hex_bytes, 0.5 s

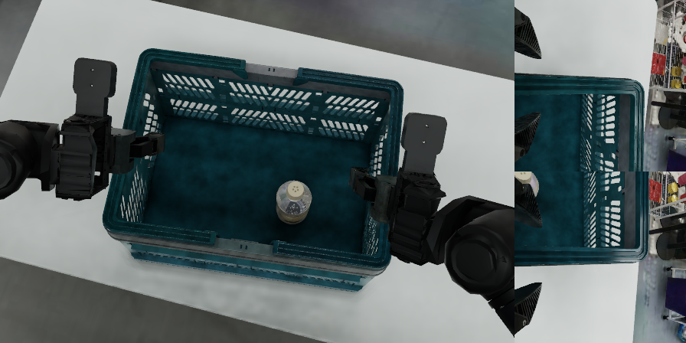R 209 917 317, 7 84 54, 99 1 -14, 65. L -205 921 392, 7 85 52, 99 -1 -13, 65. Camera 1153, 0 94 33, 100 0 0

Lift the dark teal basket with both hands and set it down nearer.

9D37FD5108057F17FB00C9DE8054FB7F77F6805009
